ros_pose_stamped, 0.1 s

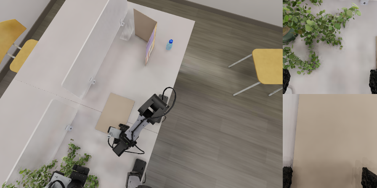R 210 19 21, 56 -12 -82, 2 -99 16, 80. L 271 271 308, 46 0 -89, 0 -100 0, 94. Camera 47 9 1059, 10 -27 -96, -94 -35 0
right_pose: {position: {x: 0.2097, y: 0.0189, z: 0.0208}, orientation: {x: 0.953, y: 0.031, z: 0.291, w: 0.074}}
right_gripper: {position: 0.0797}
left_pose: {position: {x: 0.2707, y: 0.2707, z: 0.3077}, orientation: {x: 0.971, y: 0.000, z: 0.237, w: 0.002}}
left_gripper: {position: 0.0940}

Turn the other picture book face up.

right_pose: {position: {x: 0.2006, y: -0.0189, z: 0.0268}, orientation: {x: 0.952, y: 0.084, z: 0.287, w: 0.068}}
left_pose: {position: {x: 0.2706, y: 0.2706, z: 0.3078}, orientation: {x: 0.971, y: 0.000, z: 0.237, w: 0.002}}
